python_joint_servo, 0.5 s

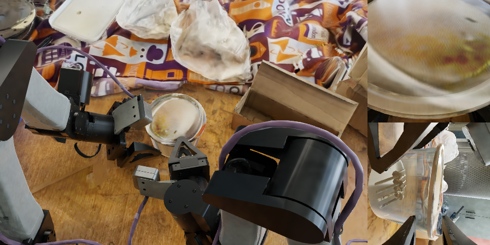R joints 69 110 14 77 51 -75, 232 15 75, 94 28 -21, 20 7 98, 24. L joints -1 104 30 11 55 58, 281 85 22, 23 -83 -51, -96 -28 2, 72. Camera -136 -28 760, 53 6 -85, 11 -99 0
right.servo_j([1.211, 1.922, 0.238, 1.342, 0.893, -1.311])
right.gripper.move(0.024)
left.servo_j([-0.026, 1.824, 0.524, 0.186, 0.967, 1.010])
left.gripper.move(0.072)

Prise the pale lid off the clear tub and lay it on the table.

right.servo_j([1.207, 1.909, 0.222, 1.339, 0.860, -1.318])
left.gripper.move(0.058)
